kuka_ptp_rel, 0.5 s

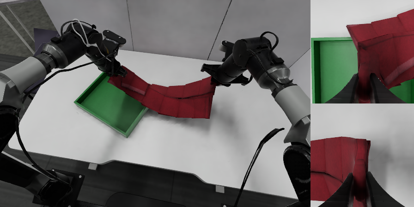R joints 21 106 -93 -2 65 28, 412 -164 205, 29 9 -95, -13 -98 -13, 12. L joints -18 98 -82 4 59 4, 391 199 203, 32 -5 -95, -37 -93 -7, 12. Camera 18 -21 708, 47 9 -88, 18 -98 0

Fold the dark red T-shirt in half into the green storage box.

R: PTP_REL {A1 13.90, A2 5.86, A3 -7.26, A4 -2.15, A5 0.07, A6 19.80}
R: GRIP(0.0)
L: PTP_REL {A1 19.67, A2 0.85, A3 -1.36, A4 -9.72, A5 1.64, A6 28.40}
L: GRIP(0.0)
